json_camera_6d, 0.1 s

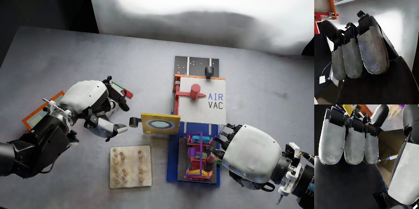R 155 135 602, -51 57 64, 71 70 -7, 23, tips 47 95 67, 50 46 72, 28 75 5, 41 72 -10, 52 72 -28. L -80 32 652, 94 21 28, 8 -91 41, 34, tips 35 -101 74, 37 -40 76, 22 -73 10, 36 -72 -4, 50 -71 -18. Camera 731, 0 -41 -91
{"right": {"position": [0.155, 0.135, 0.602], "rotation": [0.495, -0.417, 0.762, 0.706, 0.705, -0.073], "gripper": 0.023, "thumb": [0.047, 0.095, 0.067], "index": [0.050, 0.046, 0.072], "middle": [0.028, 0.075, 0.005], "ring": [0.041, 0.072, -0.010], "little": [0.052, 0.072, -0.028]}, "left": {"position": [-0.080, 0.032, 0.652], "rotation": [-0.343, 0.358, 0.868, 0.085, -0.909, 0.409], "gripper": 0.034, "thumb": [0.035, -0.101, 0.074], "index": [0.037, -0.040, 0.076], "middle": [0.022, -0.073, 0.010], "ring": [0.036, -0.072, -0.004], "little": [0.050, -0.071, -0.018]}}

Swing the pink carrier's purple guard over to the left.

{"right": {"position": [0.133, 0.126, 0.604], "rotation": [0.369, -0.622, 0.691, 0.867, 0.498, -0.016], "gripper": 0.017, "thumb": [0.047, 0.094, 0.067], "index": [0.050, 0.047, 0.071], "middle": [0.028, 0.075, 0.005], "ring": [0.041, 0.072, -0.010], "little": [0.052, 0.072, -0.028]}, "left": {"position": [-0.080, 0.032, 0.652], "rotation": [-0.345, 0.359, 0.868, 0.085, -0.908, 0.409], "gripper": 0.040, "thumb": [0.035, -0.101, 0.074], "index": [0.037, -0.041, 0.076], "middle": [0.022, -0.073, 0.010], "ring": [0.036, -0.072, -0.004], "little": [0.050, -0.071, -0.018]}}
